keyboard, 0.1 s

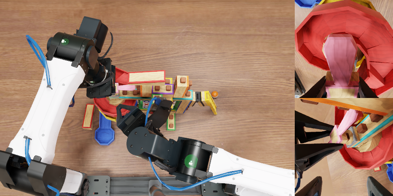R -48 648 166, -55 51 66, 47 84 -26, 49. L -92 675 247, 26 97 1, -5 0 100, 31. Camera 910, 2 95 31, 100 -2 0

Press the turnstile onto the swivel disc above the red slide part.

R> x1 L> x31
